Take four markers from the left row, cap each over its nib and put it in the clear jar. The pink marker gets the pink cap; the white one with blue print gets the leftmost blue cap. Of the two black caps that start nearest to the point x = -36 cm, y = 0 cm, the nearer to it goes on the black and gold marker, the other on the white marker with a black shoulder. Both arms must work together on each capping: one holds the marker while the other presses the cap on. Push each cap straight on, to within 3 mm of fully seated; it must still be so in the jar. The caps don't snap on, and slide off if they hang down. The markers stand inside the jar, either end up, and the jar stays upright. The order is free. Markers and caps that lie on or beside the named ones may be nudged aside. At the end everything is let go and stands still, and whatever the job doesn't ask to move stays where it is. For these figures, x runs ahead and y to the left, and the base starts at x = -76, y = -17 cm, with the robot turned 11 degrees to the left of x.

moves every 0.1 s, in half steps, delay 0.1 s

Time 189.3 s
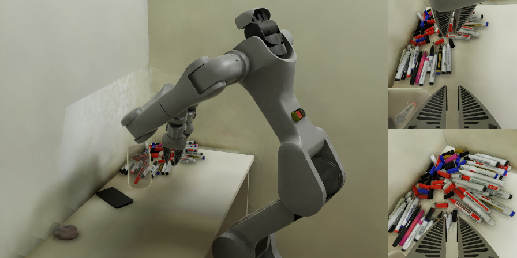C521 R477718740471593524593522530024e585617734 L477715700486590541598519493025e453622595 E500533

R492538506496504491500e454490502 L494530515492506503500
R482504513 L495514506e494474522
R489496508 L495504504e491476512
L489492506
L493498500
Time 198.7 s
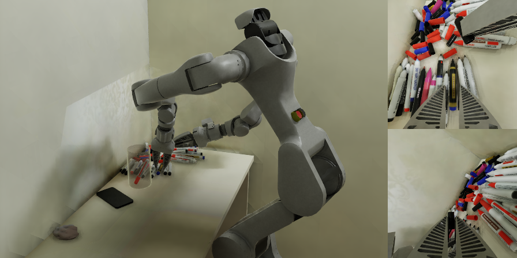C521 R474708743406532515535587535014e609614729 L464729724485592537597520490028e461604625 E500533

hold
hold
hold
L498500501500500500490
L500500500500500500490
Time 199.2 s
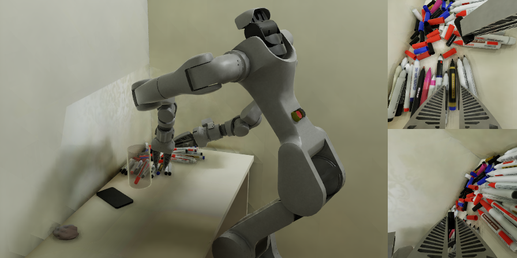C521 R474708743406532515535587535014e609614729 L464729724485592537598520490027e461603625 E500533

L500500500500500500494
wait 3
L500504500
L502506499
L502508499
L501510502
L503508500
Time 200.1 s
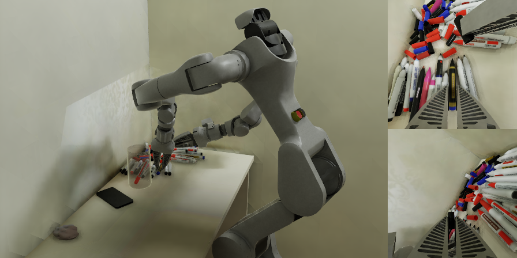C521 R474708743406532515535587535014e609614729 L463730724485592537598520490017e461604625 E500533

L506506501
L506506501
L506504501
L504504499
L507502500
